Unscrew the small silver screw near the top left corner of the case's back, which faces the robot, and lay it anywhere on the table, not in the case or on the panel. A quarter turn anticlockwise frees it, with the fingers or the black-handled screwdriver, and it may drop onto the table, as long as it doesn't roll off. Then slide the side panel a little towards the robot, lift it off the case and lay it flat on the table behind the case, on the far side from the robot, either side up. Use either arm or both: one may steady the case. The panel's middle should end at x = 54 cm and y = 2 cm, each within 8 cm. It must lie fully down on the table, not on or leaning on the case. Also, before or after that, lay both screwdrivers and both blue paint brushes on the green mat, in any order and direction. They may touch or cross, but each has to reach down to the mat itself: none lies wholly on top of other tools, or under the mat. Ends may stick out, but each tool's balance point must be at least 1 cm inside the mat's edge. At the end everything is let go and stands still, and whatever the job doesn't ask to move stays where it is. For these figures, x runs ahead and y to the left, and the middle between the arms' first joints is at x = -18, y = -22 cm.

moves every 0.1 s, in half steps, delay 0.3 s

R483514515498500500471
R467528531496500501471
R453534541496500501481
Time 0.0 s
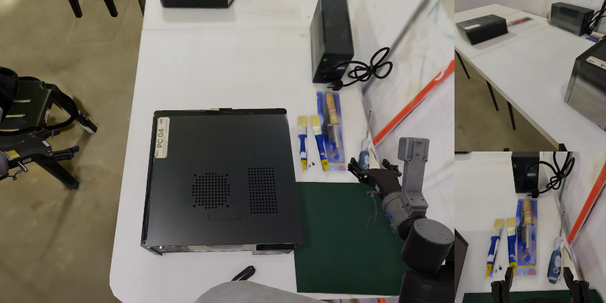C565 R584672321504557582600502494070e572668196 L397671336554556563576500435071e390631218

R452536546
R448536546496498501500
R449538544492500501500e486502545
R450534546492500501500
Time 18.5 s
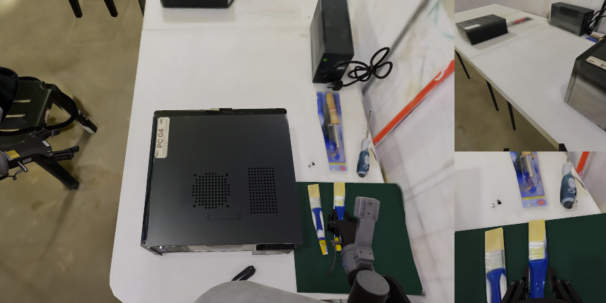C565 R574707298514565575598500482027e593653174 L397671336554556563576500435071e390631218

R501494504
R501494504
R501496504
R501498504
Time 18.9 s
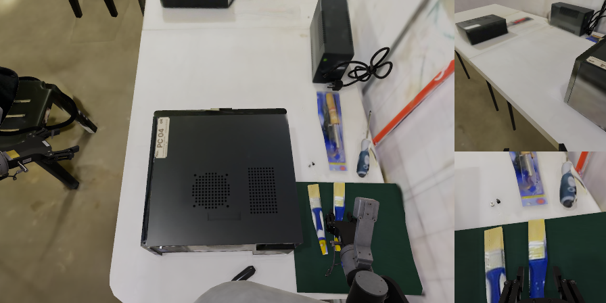C565 R574707298514565575598500481040e593653174 L397671336554556563576500435071e390631218

hold
hold
hold
R500476502
R501452504
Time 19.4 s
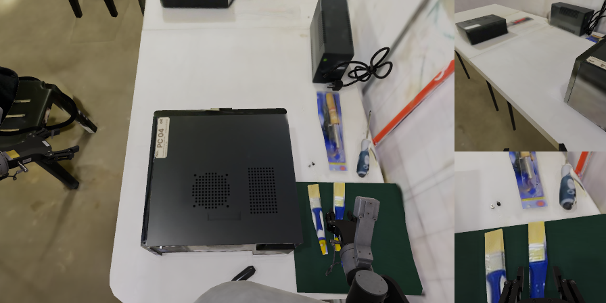C565 R574706298515564575598500481040e593653174 L397671336554556563576500435071e390631218

R505432517
R513426526
R527448546502504500509
R538476560502508500509
R537492556502508502505
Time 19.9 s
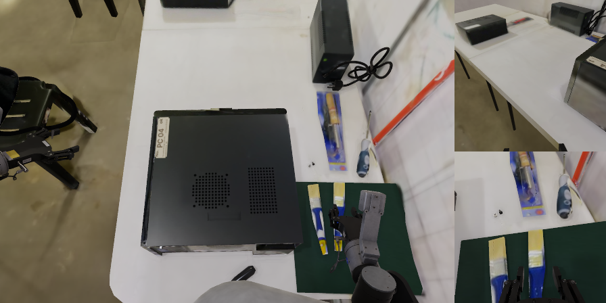C565 R575696300515565574598500481040e593655177 L397671336554556563576500435071e390631218

R537494558502506502500
R540500560500506500500
R539500558502508500500
R537498556502506500500
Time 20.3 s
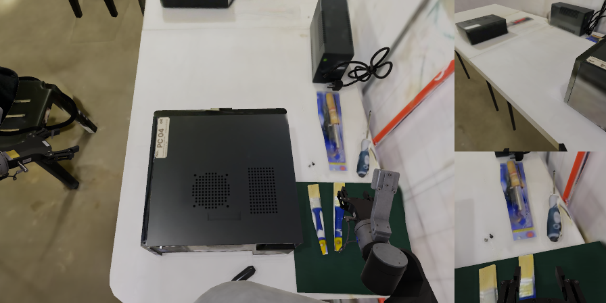C565 R581693310518565574597500477049e592658184 L397671336554556563576500435071e390631218

R532500551500506500500
R529500543e489512541
R521500535500504502500
R517500523
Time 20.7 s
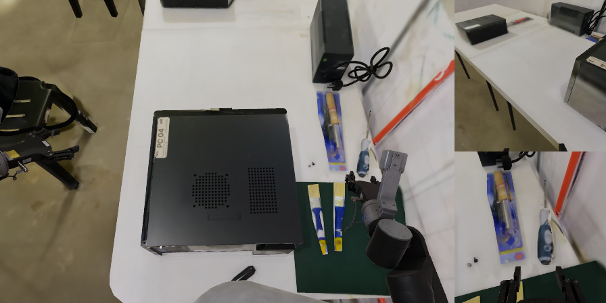C565 R589694321521564573596500472049e592661194 L397671336554556563576500435071e390631218

R512498518
R511500516
R511500516500502500500
R511500514
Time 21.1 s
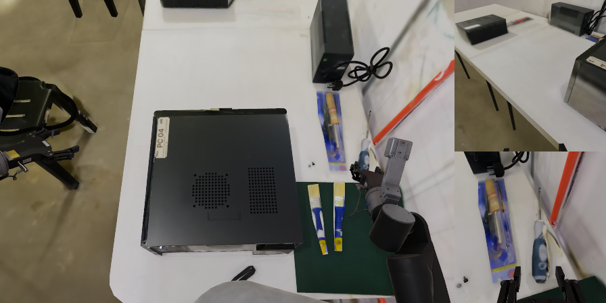C565 R593694327523565573595500470049e590663200 L397671336554556563576500435071e390631218

R507500513
R506502511
R506502511500502500500
R505502507
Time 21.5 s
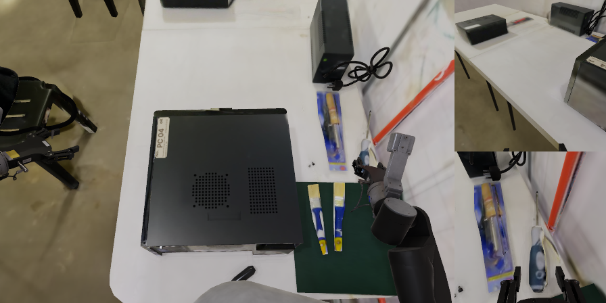C565 R595694330524564573595500469049e590663203 L397671336554556563576500435071e390631218

R501500504
hold
hold
hold
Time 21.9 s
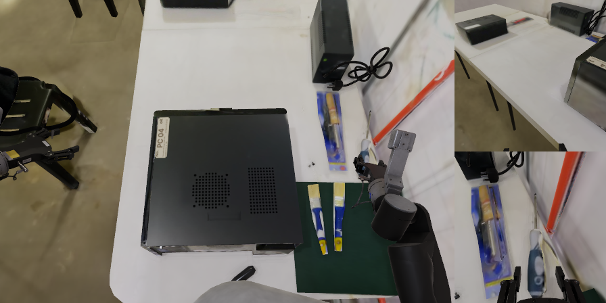C565 R596694332524564573595500468049e590663205 L397671336554556563576500435071e390631218

R502516510
R506530519
R508536519
R505530517
R505526515
R502516512
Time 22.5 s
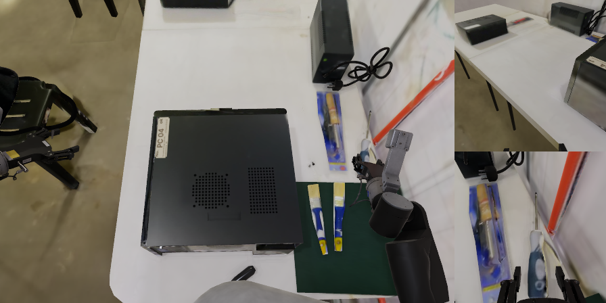C565 R597698334524564573595500468049e590663206 L397671336554556563576500435071e390631218

R503514507
R501512508
R501514508
R501512508
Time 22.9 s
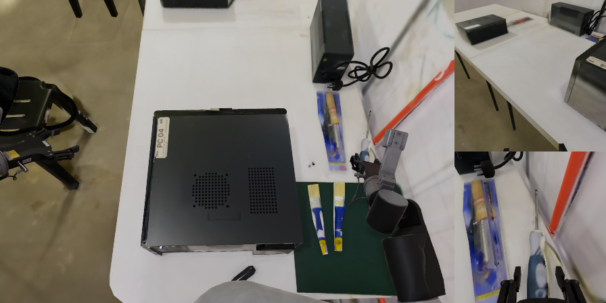C565 R598703337524564573595500468049e590662209 L397671336554556563576500435071e390631218

R501512508
R503510507
R501506504500500500460
R500500502500500500460
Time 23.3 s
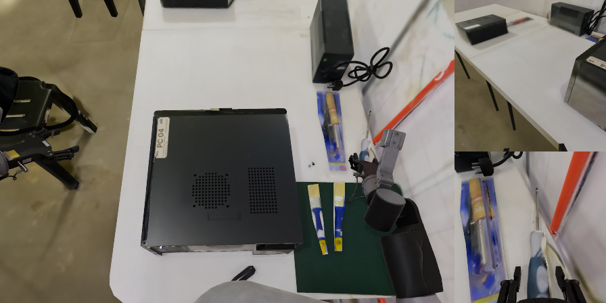C565 R598705338524564573595500468049e590662210 L397671336554556563576500435071e390631218

R500500500500500500464
R500500500500500500468
R500500500500500500468
R500500500500500500468
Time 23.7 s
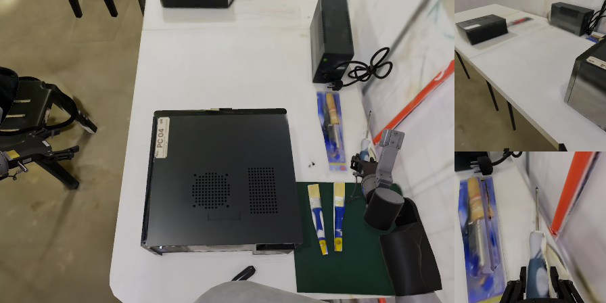C565 R599706339524564572595500468033e590662211 L397671336554556563576500435071e390631218

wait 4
R499476496
R497454493
R497436484
R497436472
R497458452502496500490
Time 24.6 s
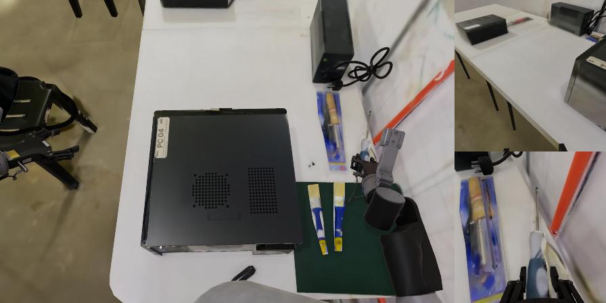C565 R598704338524565572595500468033e590662210 L397671336554556563576500435071e390631218

R494482434
R496498434498496498490
R494502434498496500490
R495502430500496500490
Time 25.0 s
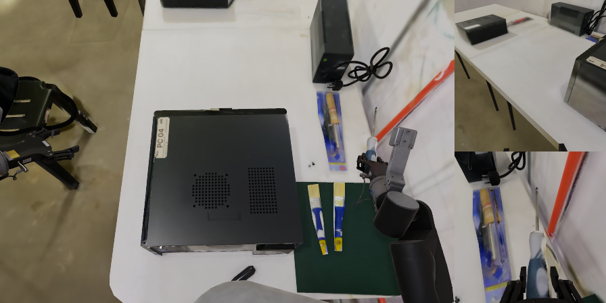C565 R597693331523564573595500470033e591662204 L397671336554556563576500435071e390631218

R493504428500494500490
R492504426
R494504424498496498490e499472421
R490504427498494498490e498468425
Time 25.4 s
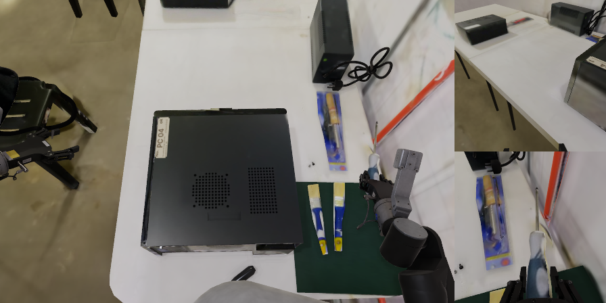C565 R595693318521564574596501472033e593659190 L397671336554556563576500435071e390631218

R493512428
R493520432500496500490
R494520444
R497528460
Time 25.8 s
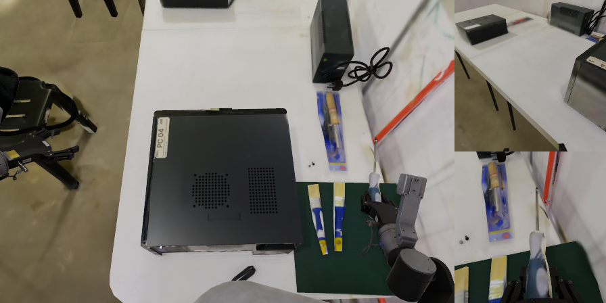C565 R593693305519564575597500476033e594654176 L397671336554556563576500435071e390631218

R497530474
R496532478
R497520486
R498516490
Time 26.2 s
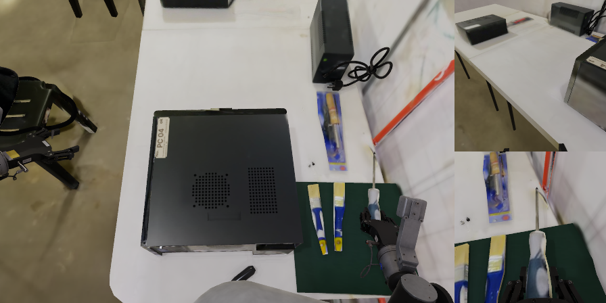C565 R592697296517563575597501477033e594648167 L397671336554556563576500435071e390631218

R499516494
R499518492
R499514494
R499514494
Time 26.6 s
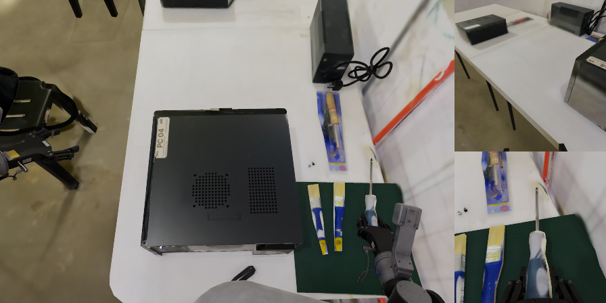C565 R591701293517564575597501477033e594647165 L397671336554556563576500435071e390631218

R499514494
R499512494
R499506496498498500515
R500502498498498500515
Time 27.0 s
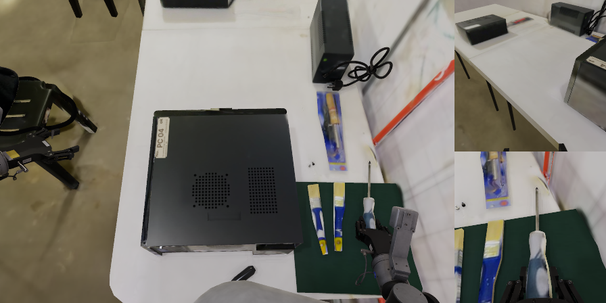C565 R591704292517564575597500477033e594646164 L397671336554556563576500435071e390631218

R502500500500500500513
hold
hold
hold
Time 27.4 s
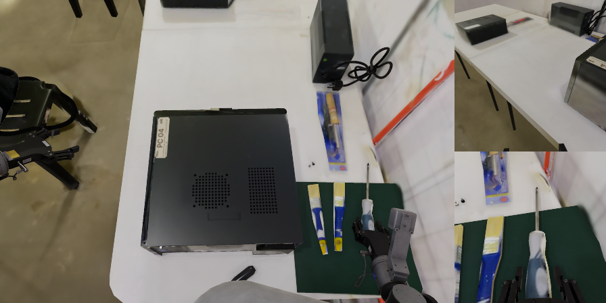C565 R591706292517564575597500478045e594646164 L397671336554556563576500435071e390631218

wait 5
R500480500
R500460500
R498436511504494499500
R497426519508488499500
R498440533511482496500
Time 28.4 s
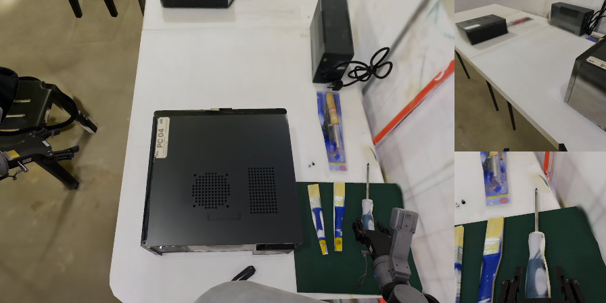C565 R591703291517565574597501478047e595645164 L397671336554556563576500435071e390631218

R496460542513476495500
R500478535512482498500
R506488519506490497500
R501494514504494497500
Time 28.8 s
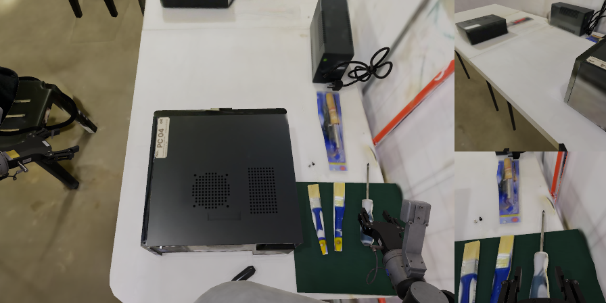C565 R590691296509560580599501488047e599642164 L397671336554556563576500435071e390631218

R501492516506494499500
R499492514504492499500
R501496508
R503496504
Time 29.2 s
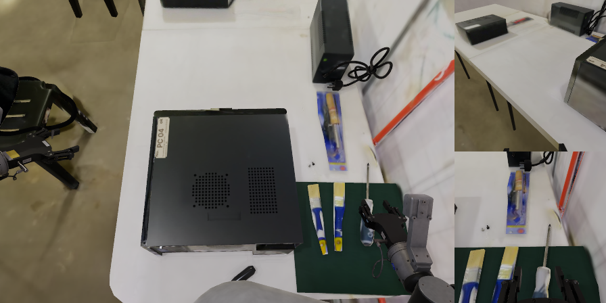C565 R590689300503556583600500496047e603641167 L397671336554556563576500435071e390631218

hold
hold
hold
hold
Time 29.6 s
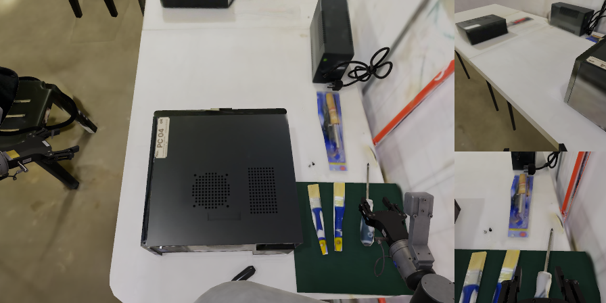C565 R590688302501555584600500498047e604640168 L397671336554556563576500435071e390631217

L512506475497502496468
L521514451495504493468
L527518436492506489479
L526518434494506489495e503482453
L526518434494506489500e499474453
L525524428490506492500
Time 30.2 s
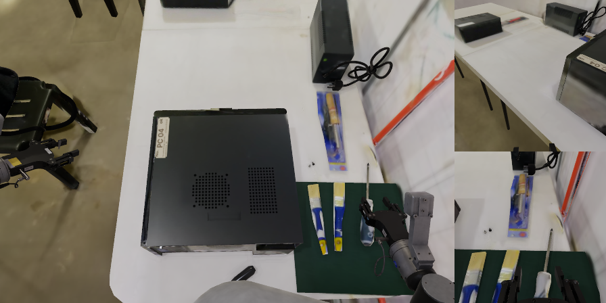C565 R590688302501555584600500498047e604640168 L400673330557556560574496433042e391631213

L527520430492506489500
L528516434494506489500
L515510461495502495500e494468477
L515510461495504495500e490458478
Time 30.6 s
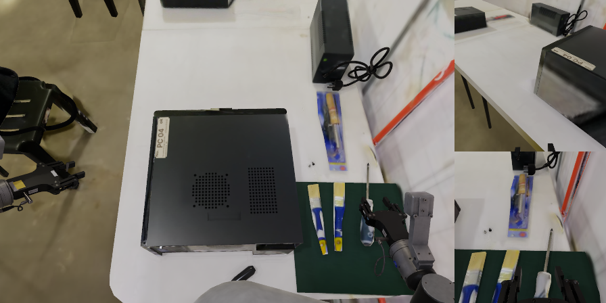C565 R590688302501555584600500498047e604640168 L405676316564554554570487430039e392628205

L523518441493508493500
L527522430492506489500
L519514458495502493500e497470482
L519512460495504493500e491462485
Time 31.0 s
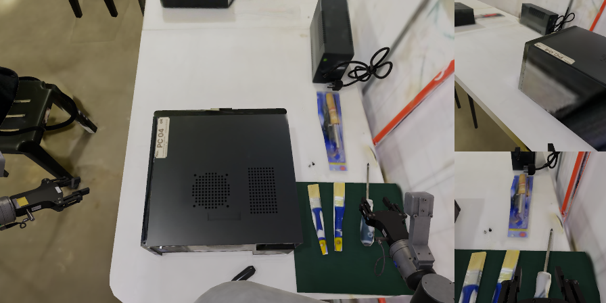C565 R590688302501555584600500498047e604640168 L409678306569552550567481428039e392624199

L525518440492508491500
L529522429490506490500
L519514458495502493500e498472488
L519512458495504493500e494468491
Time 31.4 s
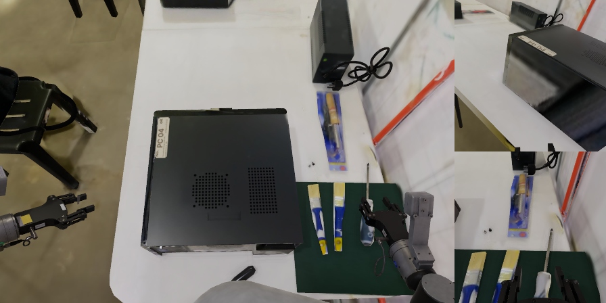C565 R590688302501555584600500498047e604640168 L414681296574550546563474427039e392619194

L525518440493508493500
L530520431492506489500
L519514458495504493500
L521512459495504495500
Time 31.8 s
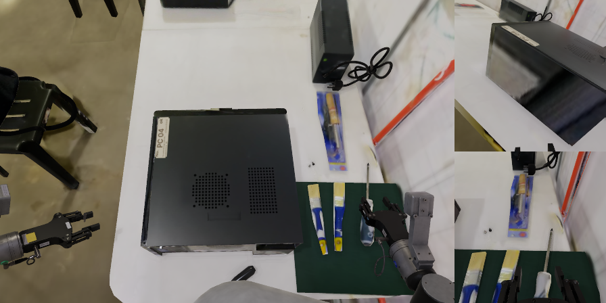C565 R590688302501555584600500499047e604640168 L418684286578547542559468426039e393615191

L529514448497504493500e505482485
L536520434494504491500e507480482
L543520437497504493500
L550516442501504494500
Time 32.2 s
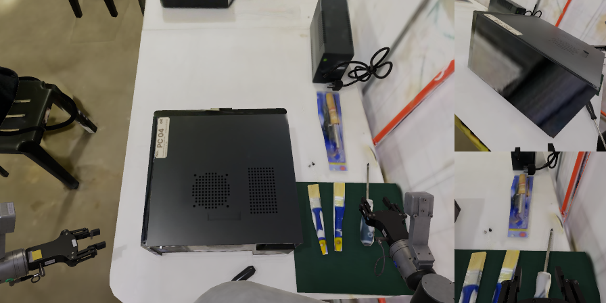C565 R590688302501555584600500499047e604640168 L423686276582544538555462425039e395614187

L553516445501504494500
L559514454503502495500
L564514462506500497500
L567512465507500497500e520494476
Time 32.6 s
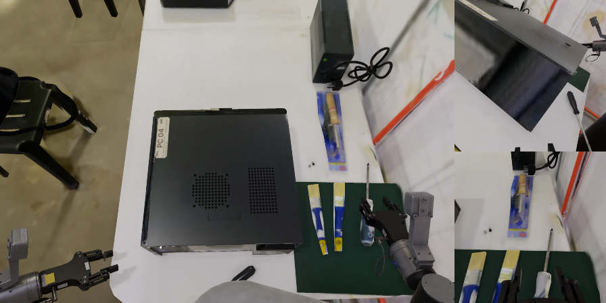C565 R590688302501555584600500499047e604640168 L432690264585540535550459424039e398612183

L570508473512500498500e522496478
L573508476512500500500
L574506480512498500500
L575504486514496501500
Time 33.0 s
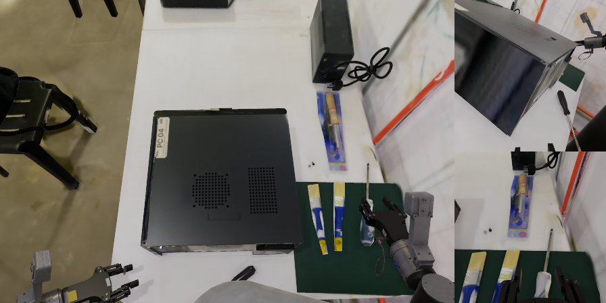C565 R590688302501555584600500499047e604640168 L444693257585537536550463421039e403612177

L576502492516496501500
L576502494516496501500
L576502494517494503500e571526464
L576502494516494501500e578526463
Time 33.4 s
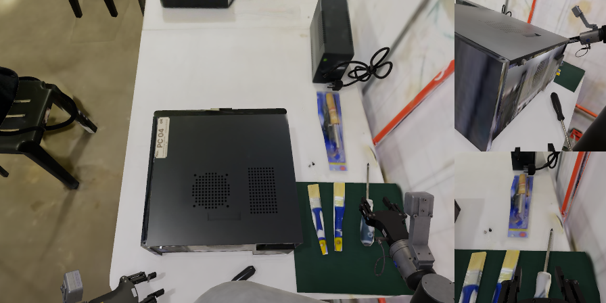C565 R590688302501555584600500499047e604640168 L460695253584535542551474418039e412613170

L575500498518494501500
L545500502510496500500
L545498500510496500500
L552504496513498502500
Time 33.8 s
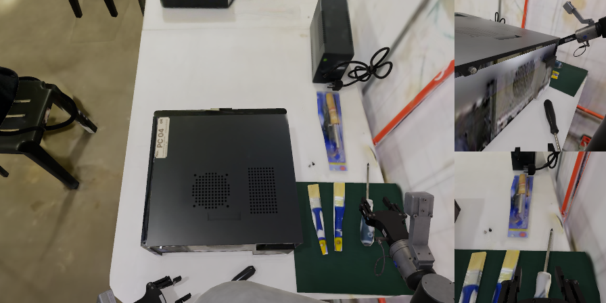C565 R590688302501555584600500499047e604640168 L475697251582532548554486417039e424617165

L557500498512496500500
L544502498508496500500e510504498
L528500499504498499500e487498505
L525502493504502499500
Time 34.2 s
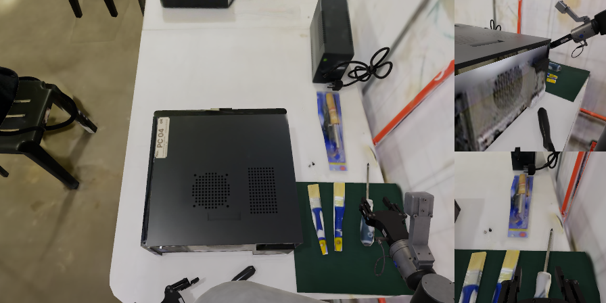C565 R590688302501555584600500499047e604640168 L485697251580529552556493417039e431619162

L523502494506500501500
L522502498
L518502499502498502500e481500506
L516502499e471498509
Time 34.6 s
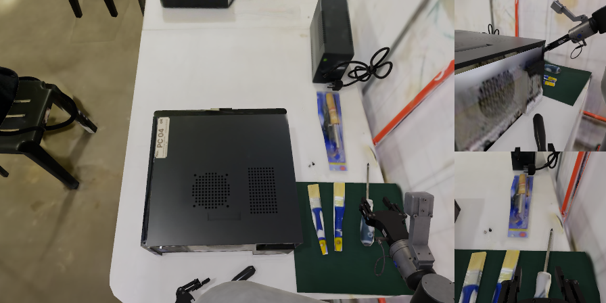C565 R590688302501555584600500499047e604640168 L490697250580528553557496418039e432619162

L519500490502502500500
L517500495504500499500
L514502497
L508500500e485502507
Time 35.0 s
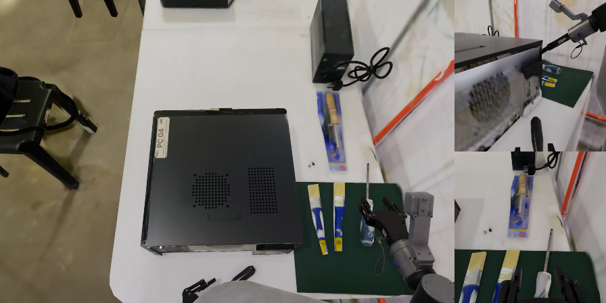C565 R590688302501555584600500499047e604640168 L493698250579527555558498418039e430619163

Le481500508
L504500497
hold
hold
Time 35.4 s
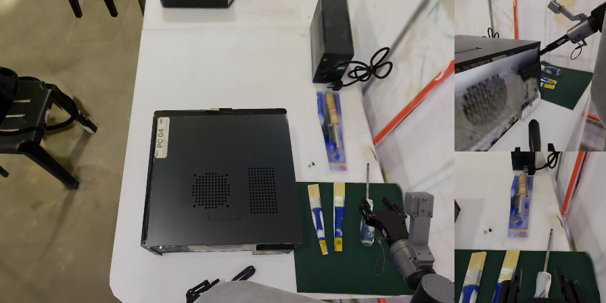C565 R590688302501555584600500499047e604640168 L495698250579526556558499419039e430620163

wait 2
L509512506
L519522513
L521526514
L517524513e487530517
L514520512e481524518
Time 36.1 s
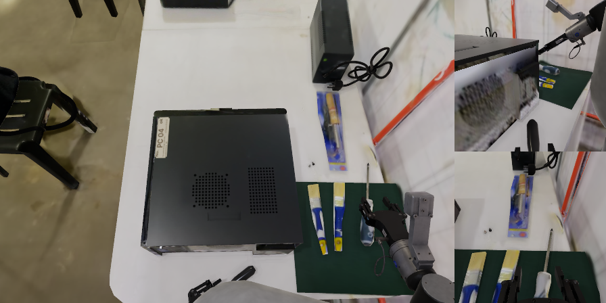C565 R590688302501555584600500499047e604640168 L496699251579526555557500418039e430621164

L513514504
L509512504
L507512505
L507512505
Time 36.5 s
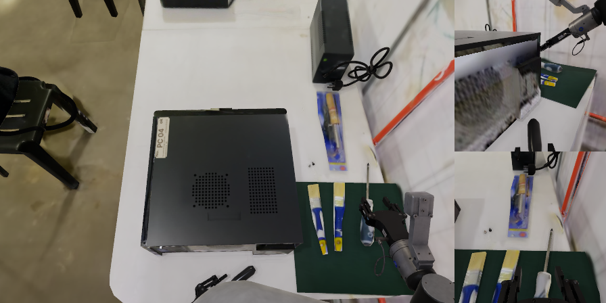C565 R590688302501555584600500499047e604640168 L500703253579526556558500418039e429627166

L507512505e488512512
L507512505e484514513
L506508501
L502504500500502500462
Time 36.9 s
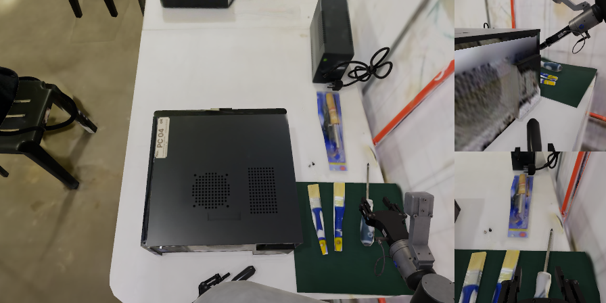C565 R590688302501555584600500499047e604640168 L501705254579526556558500418039e429629167

L500504498500500500462
L500502498500500500475
L500502498500500500480
L500502498500500500480
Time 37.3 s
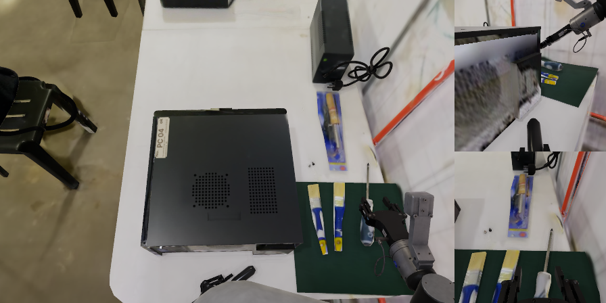C565 R590688302501555584600500499047e604640168 L502706255579526556558500418023e428631169

L500502498500500500480
hold
hold
hold
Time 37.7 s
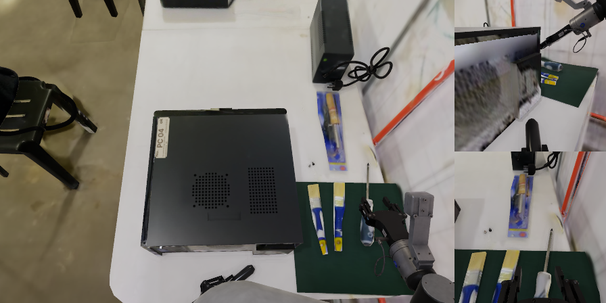C565 R590688302501555584600500499047e604640168 L502706255579525556558500418021e428631169

hold
L510480498500504502490
L518456499500508502490
L535458500502522498490
L544478498502534498490
L545488504502538498490
L546486506504538497490
